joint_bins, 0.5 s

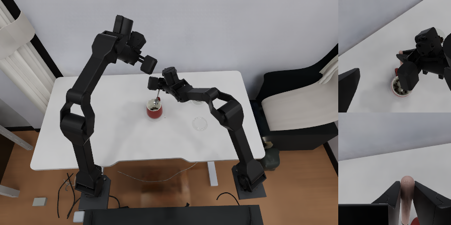R joints 34 134 88 13 6 32, 519 32 196, 75 38 -54, 17 -90 -40, 9. L joints -21 110 117 -59 11 13, 450 103 417, 49 -38 -78, -61 -80 0, 86. Camera -170 22 1032, 51 -3 -86, -4 -100 1

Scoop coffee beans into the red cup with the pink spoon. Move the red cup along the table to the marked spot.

136 123 97 182 126 83 0 128 128 128 128 128 128 254
